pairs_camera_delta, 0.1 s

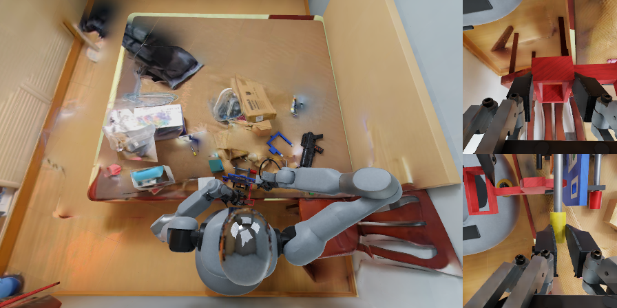R 177 185 1174, -26 25 93, 21 -93 31, 14. L 90 296 1216, 59 40 70, 24 -92 31, 37. Camera 1454, 1 -32 -95

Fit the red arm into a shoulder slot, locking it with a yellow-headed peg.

R: position x=+0 y=+0 z=+0 grip=-14 | L: position x=+1 y=-3 z=+0 rotation rx=+0.5 ry=+0.8 rz=+1.3 grip=-37
